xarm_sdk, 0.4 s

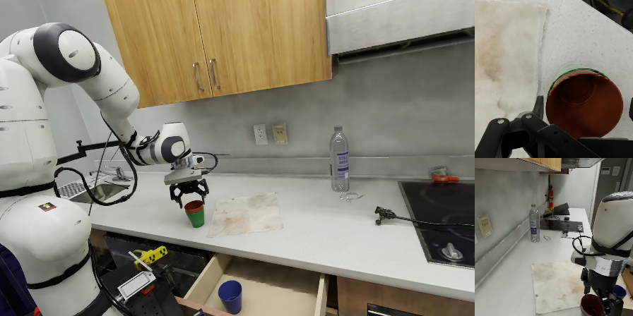R 399 273 93, -2 0 -100, -86 51 2, 88. Camera 125 -570 542, 50 81 -31, 81 -57 -17
arm.set_servo_cartesian([399.1, 272.9, 92.7, 178.8, -0.7, -120.5])
arm.set_gripper_position(850)

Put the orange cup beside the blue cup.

arm.set_servo_cartesian([403.6, 272.3, 92.0, 179.8, -0.3, -120.1])
